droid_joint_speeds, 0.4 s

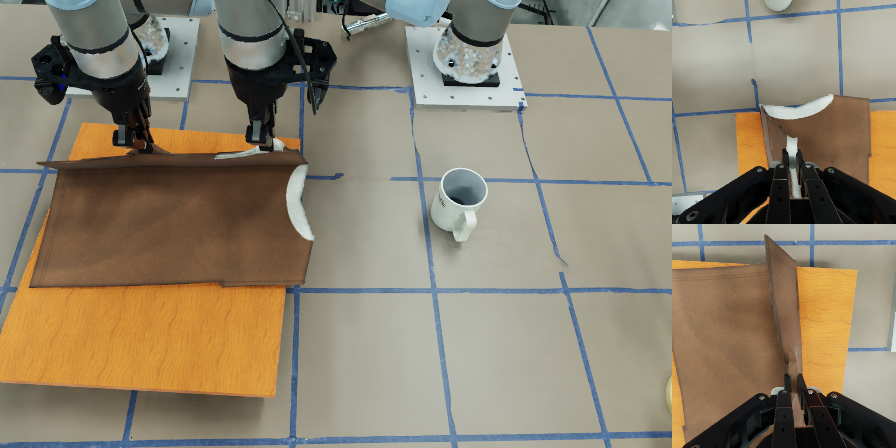R joints 88 -102 129 -118 -90 88, 367 -248 161, 0 -1 -100, -100 0 0, 11. L joints -125 -103 -95 -72 91 -120, 395 -51 212, 0 2 -100, 100 -8 -1, 11. Camera 869 5 799, -49 7 -87, 2 100 7

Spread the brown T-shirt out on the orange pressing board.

[0.00, 0.07, -0.01, -0.06, 0.00, 0.00, 1.00, 0.05, -0.06, -0.02, 0.11, -0.04, 0.11, 1.00]
